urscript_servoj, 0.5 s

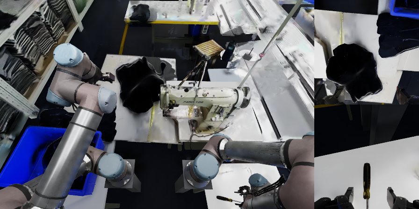R joints -41 -59 142 -156 -99 -27, -118 -500 -33, 7 33 -94, 98 -21 0, 60. L joints 72 -127 113 -102 -82 -16, 368 291 516, 46 0 -89, -2 100 -1, 87. Camera -157 5 1097, 55 1 -83, 1 -100 0
servoj([-0.7203, -1.0285, 2.4841, -2.7147, -1.7351, -0.4746]) # right
rq_move(80) # right
servoj([1.2638, -2.2132, 1.9638, -1.7726, -1.4327, -0.2854]) # left
rq_move(1) # left

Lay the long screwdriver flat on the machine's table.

servoj([-0.7577, -0.9171, 2.4950, -2.8404, -1.7465, -0.5099]) # right
rq_move(81) # right
